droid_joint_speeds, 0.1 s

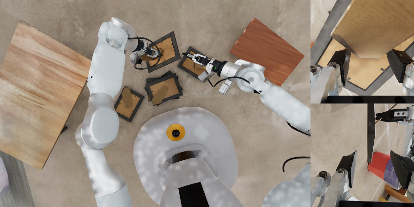R joints -51 31 -12 101 -50 15 -11, 460 -157 280, 55 60 -58, 35 47 81, 47. L joints -16 -90 109 -27 86 -37 -62, 516 -35 215, -32 -49 -81, 70 46 -55, 47. Camera 467 -19 1162, -20 8 -98, -31 -95 -1

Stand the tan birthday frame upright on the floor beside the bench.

[0.00, 0.00, 0.00, 0.00, 0.00, 0.00, 0.00, 0.52, 0.01, -0.01, 0.01, 0.04, 0.00, 0.00, -0.03, 0.95]
